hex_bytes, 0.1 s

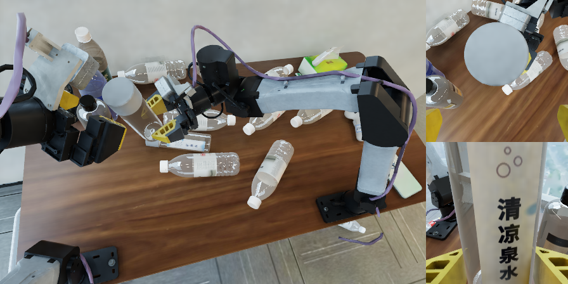R -76 484 288, -85 19 -49, -50 -2 87, 49. L -144 347 216, 45 69 57, 84 -10 -54, 93. Camera 671, 10 88 46, 99 -12 0

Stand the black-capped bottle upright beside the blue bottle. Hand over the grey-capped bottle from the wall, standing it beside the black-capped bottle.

80A8017FF7FD8067F9EDA800800800800800800000
